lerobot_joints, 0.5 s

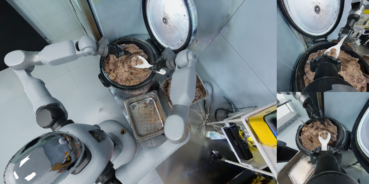R joints -141 -86 93 41 68 -16 -77, 590 99 308, -17 57 -80, 98 18 -8, 35. L joints 143 7 -106 -110 -89 37 4, 569 256 311, 68 -43 -59, -54 -84 0, 0. Camera 223 -134 1219, 20 18 -96, 68 -73 0
{"right_j1.pos": -141.4, "right_j2.pos": -86.3, "right_j3.pos": 92.9, "right_j4.pos": 41.4, "right_j5.pos": 68.3, "right_j6.pos": -15.7, "right_j7.pos": -77.4, "right_grip.pos": 34, "left_j1.pos": 143.2, "left_j2.pos": 6.8, "left_j3.pos": -106.0, "left_j4.pos": -109.9, "left_j5.pos": -88.9, "left_j6.pos": 37.4, "left_j7.pos": 4.4, "left_grip.pos": 0}

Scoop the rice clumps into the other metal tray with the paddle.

{"right_j1.pos": -141.0, "right_j2.pos": -85.1, "right_j3.pos": 93.5, "right_j4.pos": 41.4, "right_j5.pos": 69.0, "right_j6.pos": -15.2, "right_j7.pos": -78.2, "right_grip.pos": 0, "left_j1.pos": 141.7, "left_j2.pos": 2.0, "left_j3.pos": -107.0, "left_j4.pos": -112.5, "left_j5.pos": -87.1, "left_j6.pos": 39.9, "left_j7.pos": 7.1, "left_grip.pos": 0}
